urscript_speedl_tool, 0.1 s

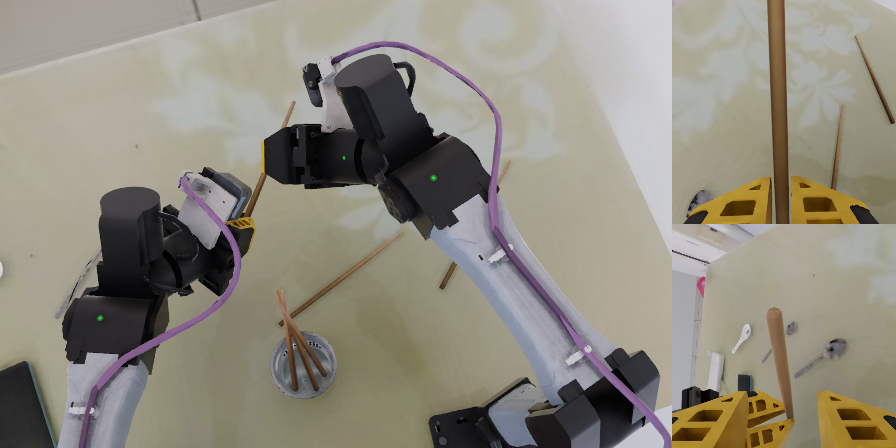R -61 780 296, -74 62 25, 67 69 28, 33. L -114 847 235, 54 61 58, 79 -13 -60, 5. Camera 1060, 0 96 26, 100 0 0

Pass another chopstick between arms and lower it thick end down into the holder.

speedl(in_tool([0.002, -0.001, 0.030, 0.00, 0.00, 0.00]), a=5) # right
rq_move(161) # right
speedl(in_tool([0.000, 0.000, 0.000, 0.00, 0.00, 0.00]), a=5) # left
rq_move(254) # left
